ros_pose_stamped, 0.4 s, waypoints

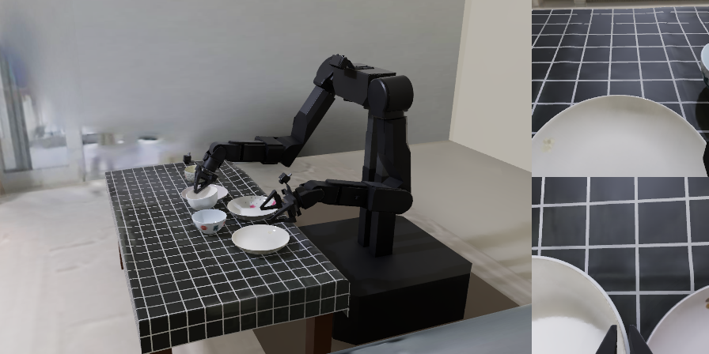R 609 -116 92, 55 8 -83, -1 -100 -10, 6. L 450 230 117, 94 -1 -33, -1 -100 -1, 99. Camera 996 1682 808, -33 -88 -34, -94 35 0
right_pose: {position: {x: 0.6090, y: -0.1160, z: 0.0916}, orientation: {x: -0.958, y: 0.019, z: -0.284, w: 0.046}}
right_gripper: {position: 0.0064}
left_pose: {position: {x: 0.4500, y: 0.2297, z: 0.1170}, orientation: {x: 0.816, y: -0.006, z: 0.578, w: 0.001}}
left_gripper: {position: 0.0994}

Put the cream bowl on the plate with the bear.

right_pose: {position: {x: 0.6138, y: -0.1166, z: 0.1126}, orientation: {x: -0.952, y: 0.016, z: -0.303, w: 0.046}}
right_gripper: {position: 0.0000}
left_pose: {position: {x: 0.4512, y: 0.2315, z: 0.1190}, orientation: {x: 0.816, y: -0.006, z: 0.578, w: 0.001}}
